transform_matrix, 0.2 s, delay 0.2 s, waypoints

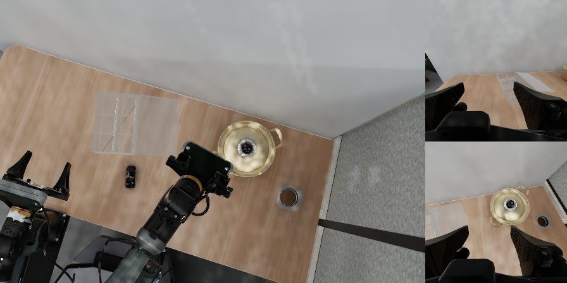R 297 -236 188, 52 -9 -85, -18 -98 -1, 82. L 178 161 159, 98 3 -20, 3 -100 -4, 100. Camera 221 -277 1121, 14 5 -99, 31 -95 0
right matrix: 0.836 -0.182 0.518 0.297 -0.160 -0.983 -0.086 -0.236 0.525 -0.011 -0.851 0.188; gripper: 0.082
left matrix: 0.203 0.026 0.979 0.178 -0.036 -0.999 0.034 0.161 0.978 -0.042 -0.202 0.159; gripper: 0.100

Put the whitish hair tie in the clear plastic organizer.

right matrix: 0.907 -0.215 0.361 0.353 -0.199 -0.977 -0.079 -0.294 0.370 0.000 -0.929 0.169; gripper: 0.081
